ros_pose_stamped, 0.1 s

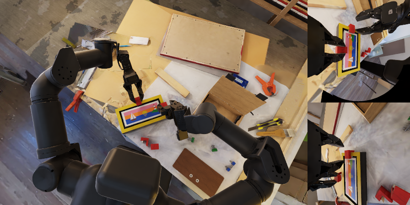R 409 -12 106, 39 35 -85, -64 77 3, 56. L 385 132 99, -53 -45 -72, -65 76 0, 30. Camera 158 -38 957, 27 9 -96, 36 -93 1
right_pose: {position: {x: 0.4094, y: -0.0124, z: 0.1059}, orientation: {x: -0.324, y: 0.906, z: 0.105, w: 0.250}}
right_gripper: {position: 0.0563}
left_pose: {position: {x: 0.3852, y: 0.1320, z: 0.0989}, orientation: {x: 0.321, y: -0.870, z: 0.127, w: 0.351}}
left_gripper: {position: 0.0295}

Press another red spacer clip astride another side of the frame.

right_pose: {position: {x: 0.4094, y: -0.0124, z: 0.1058}, orientation: {x: -0.324, y: 0.906, z: 0.105, w: 0.250}}
right_gripper: {position: 0.0567}
left_pose: {position: {x: 0.3847, y: 0.1309, z: 0.0932}, orientation: {x: 0.319, y: -0.871, z: 0.127, w: 0.351}}
left_gripper: {position: 0.0000}
